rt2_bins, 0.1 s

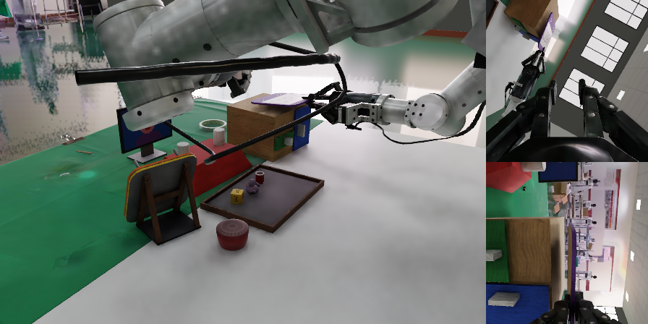R 401 -270 167, 95 -28 -11, 11 -4 99, 5. L 351 138 341, 27 -94 -19, 48 -4 88, 30. Camera -96 820 501, 50 -76 -40, -84 -55 0

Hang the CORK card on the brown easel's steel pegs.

0 126 135 133 131 130 143 255 128 128 128 128 128 128 191
